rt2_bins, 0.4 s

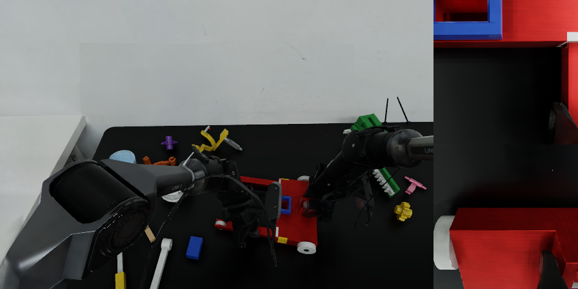R 350 -174 51, 6 26 -96, -98 21 0, 36. L 308 -40 24, -7 -36 -93, -98 22 -1, 18. Camera 20 25 635, 68 3 -73, -1 -100 -4

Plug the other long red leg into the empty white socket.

0 129 131 129 130 129 125 255 127 125 128 128 127 128 255
